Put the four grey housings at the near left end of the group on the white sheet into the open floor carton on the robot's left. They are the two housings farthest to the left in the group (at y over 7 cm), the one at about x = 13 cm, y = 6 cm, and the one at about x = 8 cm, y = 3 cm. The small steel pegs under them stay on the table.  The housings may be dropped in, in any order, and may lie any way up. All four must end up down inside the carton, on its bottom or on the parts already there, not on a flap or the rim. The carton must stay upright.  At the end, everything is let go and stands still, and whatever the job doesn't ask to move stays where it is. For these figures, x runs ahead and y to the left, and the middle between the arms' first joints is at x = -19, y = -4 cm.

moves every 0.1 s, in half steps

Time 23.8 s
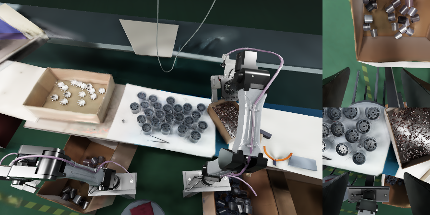C559 R570654355501588547600497505087 L350741288464593508530503595081

L549476532502508500500
L576462547502516500500
L603438573502532504500
L620426591502542504500
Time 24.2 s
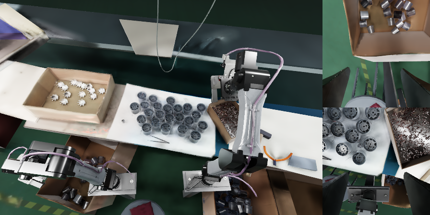C559 R570654355501588547600497505087 L362735295464593511537503593081

L636426596504556504500
L639430598504564504500
L642434596504574504500
L643436598506582504500
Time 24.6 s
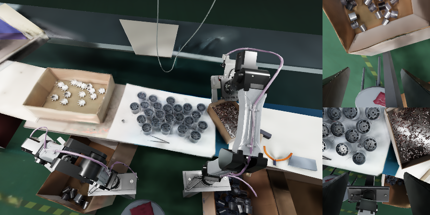C559 R570654355501588547600497505087 L380724308467592521561504579081

L644436596506588502500
L646438594506592502500
L644440594506596502500
L638432596510598504500
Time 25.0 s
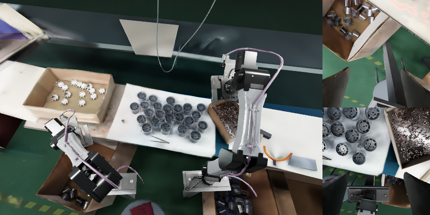C559 R570654355501588547600497505087 L406713325484592535594502535081

L633428604512598505500
L633428608514596505500
L637438608512592503500
L637450608508588502500
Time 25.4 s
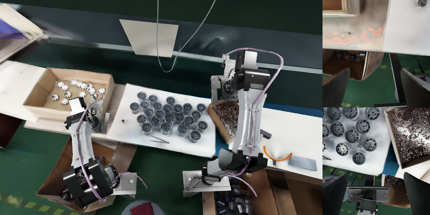C559 R570654355501588547600497505087 L427702343502590544599506484081

L635466608504582500500
L633476612502578500500
L627490616502572500500
L625500619502566500500
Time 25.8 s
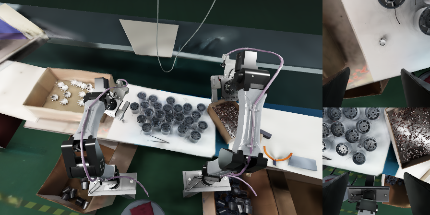C559 R570654355501588547600497505087 L447699364518590540584507447081

L613516609504554498500
L605524601504546498500
L581536576504532498500
L567542557504524498500
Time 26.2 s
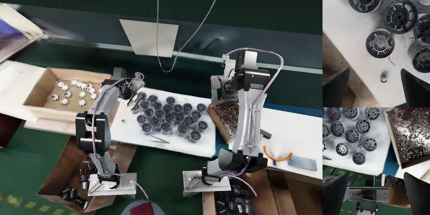C559 R570654355501588547600497505087 L460706381525590536572508431081

L545536528502516496500
L533526515500512496500
L524510507500510496500
L522504501500508496500
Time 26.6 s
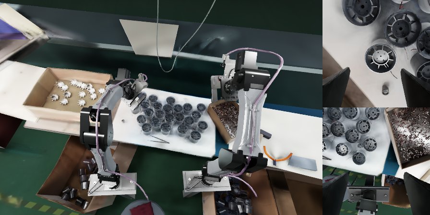C559 R570654355501588547600497505087 L462711384525590535571507430081

L524498501502508496500
L524496501502510496500
L522496499502508496500
L522496499502508496500
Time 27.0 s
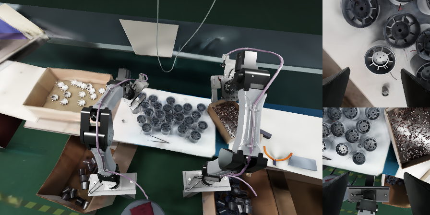C559 R570654355501588547600497505087 L463711384526590535570508429081

L518498499500508496500
L512498499500506498500
L506498500
hold
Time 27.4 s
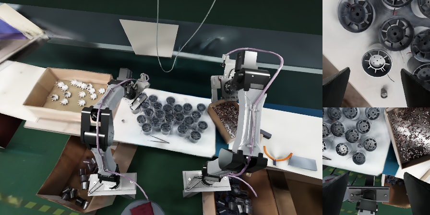C559 R570654355501588547600497505087 L465710384528589535568507427081

hold
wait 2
L498508500498500500495
L498516500496500500495
L498536498492500502495
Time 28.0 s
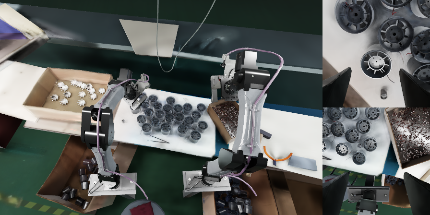C559 R570654355501588547600497505087 L465712384529590534568506427076

L496548500488498503495
L496552500488498503495
L496546502490498502495
L496530504496498500495
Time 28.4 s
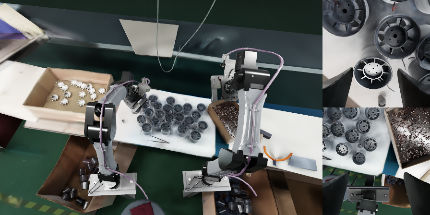C559 R570654355501588547600497505087 L465720383528592527568501426069

L498518504498498500495
L496508504500498500495
L496506502500498500495
L498502504502498500495
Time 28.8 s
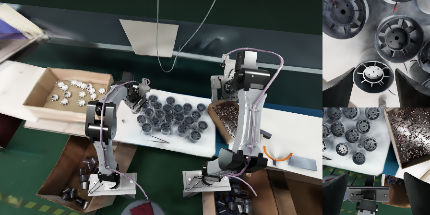C559 R570654355501588547600497505087 L465721384528593526568501426062

L498502502502498500495
L496502502500498500495
L496502500500498500495
L496502500500498500495
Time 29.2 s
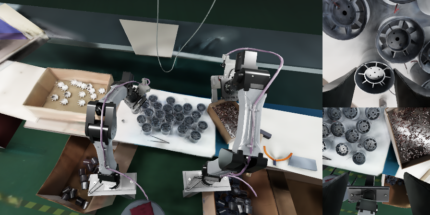C559 R570654355501588547600497505087 L465721384528592527568501426055

L498502500500498500495
L498494498502500500495
L496486496502500500495
L496462496506498500508
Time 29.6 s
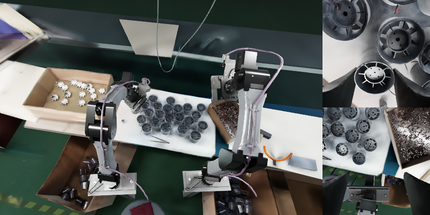C559 R570654355501588547600497505087 L465721384528592527568501426055

L498436494512500499500
L498412494518500497500
L496394496524498497500
L498408496522500497500
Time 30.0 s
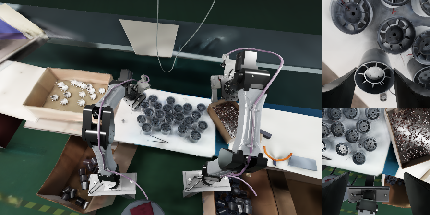C559 R570654355501588547600497505087 L465713384528590532568505426055

L498432492514500499500
L496460490508500500500
L496472492
L496474494
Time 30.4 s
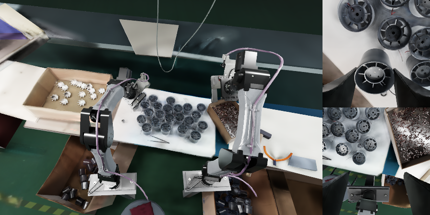C559 R570654355501588547600497505087 L465708384529589536568508427055

L498474494
L498474494
L498478494
L496492494
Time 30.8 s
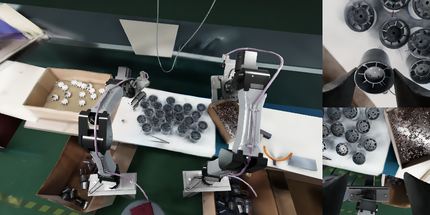C559 R570654355501588547600497505087 L465704384529587539568510427055

L498504494
L498508494
L498508494
L498506496
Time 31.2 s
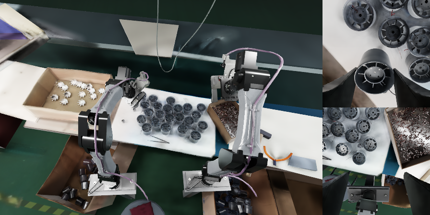C559 R570654355501588547600497505087 L465705383529587539568510427055

L500504498
hold
hold
L492496492
L485490487
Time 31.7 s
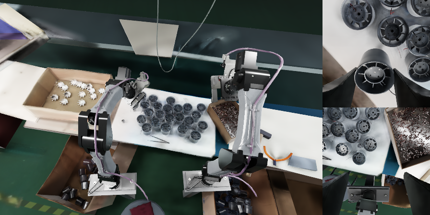C559 R570654355501588547600497505087 L465705382529588537567509427055

L466476465500492500500
L448462450502486498500
L419458426502474498500
L404464408504468496500
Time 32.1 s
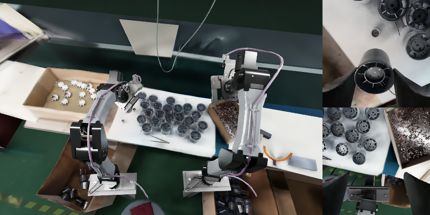C559 R570654355501588547600497505087 L455700372525588539573509433055

L391484395502458496500
L389498391500450494500
L389514393498442494500
L387522395496436492500
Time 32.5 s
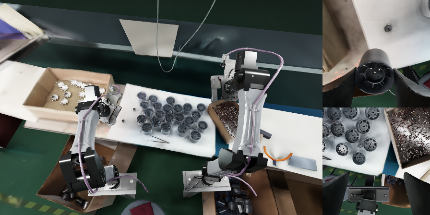C559 R570654355501588547600497505087 L435700352514588546590509456055

L385532399496432492500
L385540401496428492500
L386550405496424490500
L384554411498422490500
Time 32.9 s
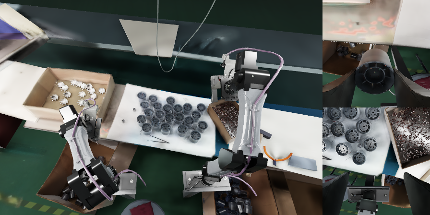C559 R570654355501588547600497505087 L415707334496589545600505497055

L382558415500420492500
L386564415500420492500
L386568413498422490500
L388576409495420486500
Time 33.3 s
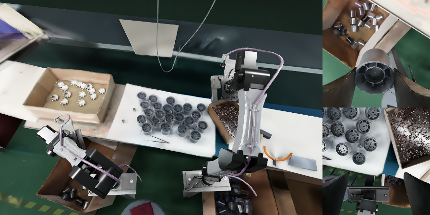C559 R570654355501588547600497505087 L397715321480589541593504537055

L386576407493422488500
L388576405493422488500
L388576403495426488500
L382572403496428490500
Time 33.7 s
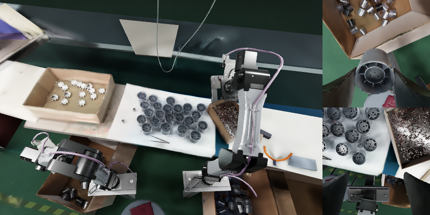C559 R570654355501588547600497505087 L378730303470592527567500574055

L378556415496434496500
L378546423496438500500
L399536436498448500500
L413532444498452500500
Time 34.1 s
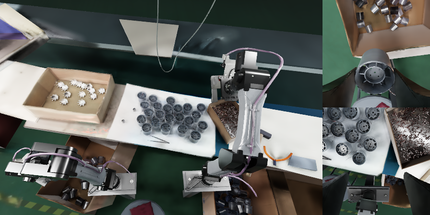C559 R570654355501588547600497505087 L362739292466593515543501590055

L434522459498464500500
L447516470498472502500
L461508482498480502500
L471504487498486502500
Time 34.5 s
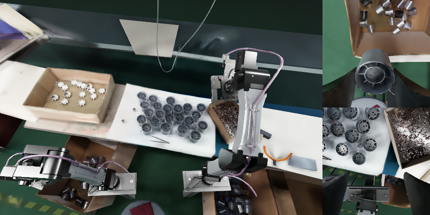C559 R570654355501588547600497505087 L357741289465593511533501594055

L473502489498490502500
L476502491498492502500
L476502491498492502500
L478504491498492502500
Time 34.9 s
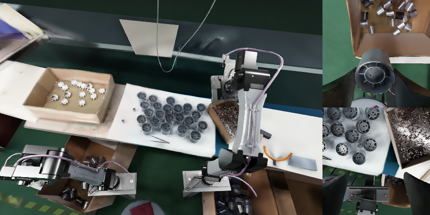C559 R570654355501588547600497505087 L356741288465593510531501595055

L486504491498494502500
L490502494
L492500496
L494500500
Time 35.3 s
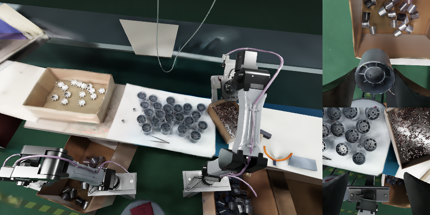C559 R570654355501588547600497505087 L355741288464593509529502596055

hold
hold
hold
L500500500500500500526
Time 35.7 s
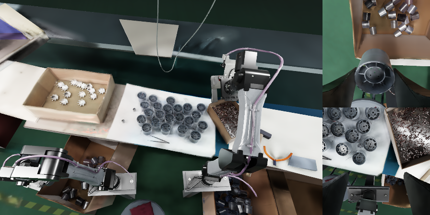C559 R570654355501588547600497505087 L354741287464593509529502596060

L500500500500500500526
L502500500500500500515
hold
hold
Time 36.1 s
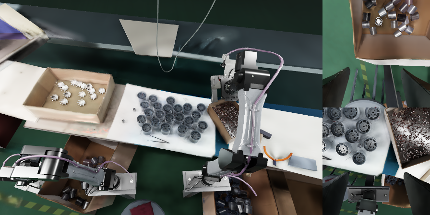C559 R570654355501588547600497505087 L354741287464593509529502596081

hold
L510496506
L519490511
L547476528502506500500
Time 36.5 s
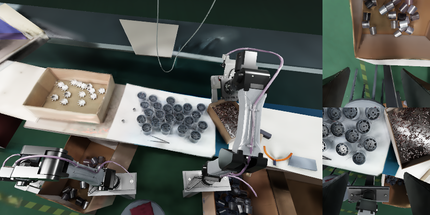C559 R570654355501588547600497505087 L355741287464593508528502596081

L572462543502512500500
L603440567502522502500
L620430581504528502500
L634428584504534502500
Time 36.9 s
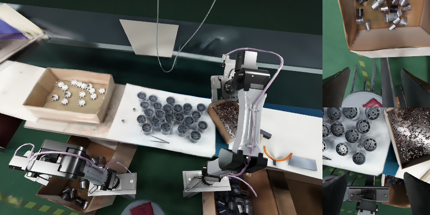C559 R570654355501588547600497505087 L370732297464593513539502592081

L636430584504538502500
L640434584506544502500
L640436584506548500500
L640438582506552500500
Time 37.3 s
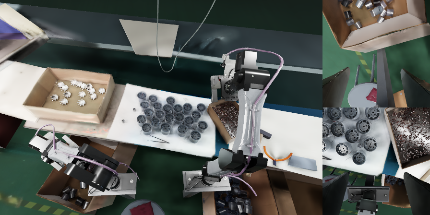C559 R570654355501588547600497505087 L391718312468592524562501579081

L640440582506554500500
L640442580508556500500
L636438580508554500500
L630434582508552502500
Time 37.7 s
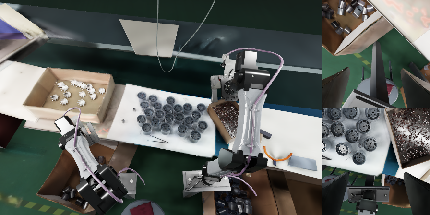C559 R570654355501588547600497505087 L415709325480591535586499552081

L628432584510550504500
L632444582510548504500
L634452580508544502500
L636468578504540502500
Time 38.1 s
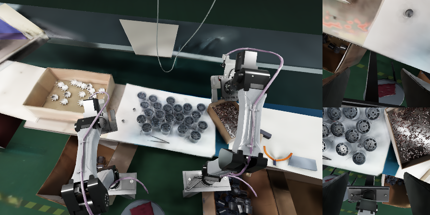C559 R570654355501588547600497505087 L438700341493589545598498520081

L636478578502536502500
L636492580504532502500
L634500584506528502500
L621516573504522502500
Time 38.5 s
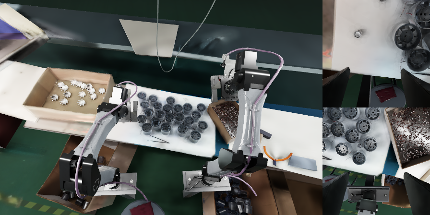C559 R570654355501588547600497505087 L461700356502588547600499497081

L609526563502518502500
L580538544502510502500
L560542533
L533536517
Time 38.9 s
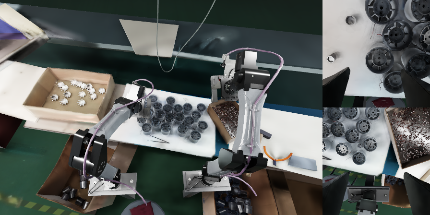C559 R570654355501588547600497505087 L474707364506588548600499491081

L518530505
L510518496
L506514490
L503514486
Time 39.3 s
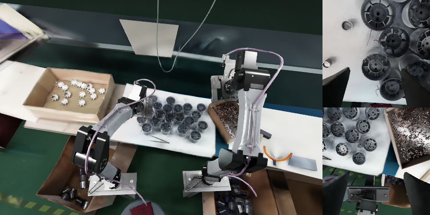C559 R570654355501588547600497505087 L476708366505587549600498492081

L503514488496502504500
L503514486496504504500
L503512486496504504500
L501512488
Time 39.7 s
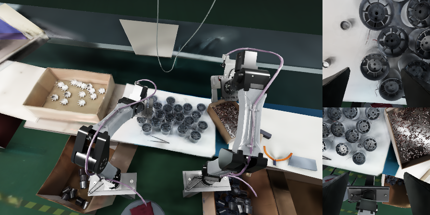C559 R570654355501588547600497505087 L477709366505587549600499491081

L500510490
L498508492
L498504494
L498502496
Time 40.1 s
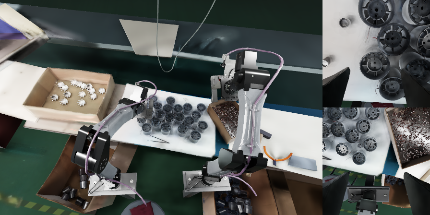C559 R570654355501588547600497505087 L476710365505588548600500491081

hold
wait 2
L500508498496500500495
L500516496494500502495
L498534494488500505495
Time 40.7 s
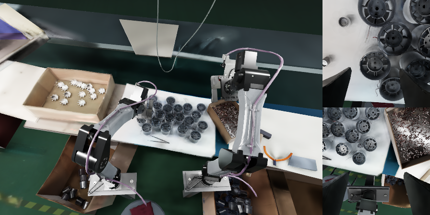C559 R570654355501588547600497505087 L476711365504589546600500491076

L498548494484500507495
L498550494486500505495
L500544498488500505495
L500528500494500502495
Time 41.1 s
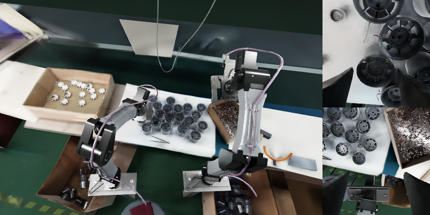C559 R570654355501588547600497505087 L476719363501593538600503491069

L502518504496500500495
L502508506500500500495
L504504508502500500495
L504500508502500498495
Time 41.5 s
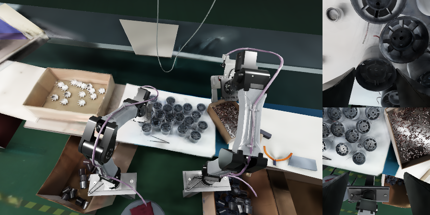C559 R570654355501588547600497505087 L476721363500593537599504491062

L502500508502500498495
L502500508502500498495
L502500508502500498495
L502500506502500498495
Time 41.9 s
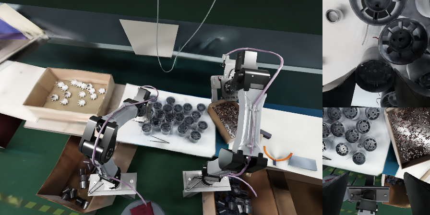C559 R570654355501588547600497505087 L476721363500593537599504491055

L502498504500500500495
L500490502502500498495
L500482500504500498495
L500456500510500496508
